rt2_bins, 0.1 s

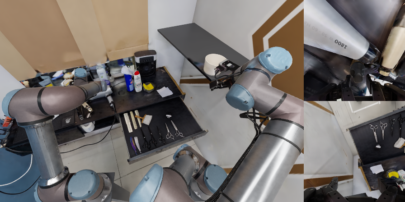R 370 -369 438, 49 -2 -87, 3 100 -1, 88. L 706 579 59, 19 37 -91, -88 47 0, 38. Camera -88 -5 921, 62 -2 -78, -3 -100 0

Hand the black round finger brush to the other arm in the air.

0 128 128 128 128 128 128 0 128 128 128 128 128 127 254
